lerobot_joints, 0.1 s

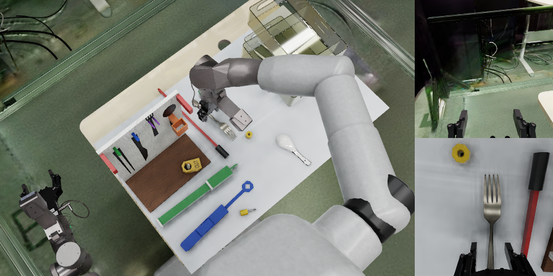R joints 70 35 -107 -58 -56 -54 28, 455 -268 27, -2 0 -100, -9 100 0, 42. L joints -2 14 10 -77 -11 3 -1, 577 246 120, 95 -13 -27, -14 -99 -3, 70. Camera 109 34 1206, 23 -20 -95, -64 -77 0
{"right_j1.pos": 69.6, "right_j2.pos": 34.9, "right_j3.pos": -107.3, "right_j4.pos": -58.0, "right_j5.pos": -56.1, "right_j6.pos": -54.2, "right_j7.pos": 28.2, "right_grip.pos": 60, "left_j1.pos": -2.1, "left_j2.pos": 13.7, "left_j3.pos": 9.9, "left_j4.pos": -76.9, "left_j5.pos": -11.3, "left_j6.pos": 3.2, "left_j7.pos": -1.2, "left_grip.pos": 100}

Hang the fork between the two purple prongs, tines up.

{"right_j1.pos": 69.2, "right_j2.pos": 34.6, "right_j3.pos": -107.6, "right_j4.pos": -57.6, "right_j5.pos": -57.5, "right_j6.pos": -53.6, "right_j7.pos": 27.0, "right_grip.pos": 31, "left_j1.pos": -2.1, "left_j2.pos": 13.7, "left_j3.pos": 9.9, "left_j4.pos": -76.9, "left_j5.pos": -11.3, "left_j6.pos": 3.2, "left_j7.pos": -1.2, "left_grip.pos": 100}
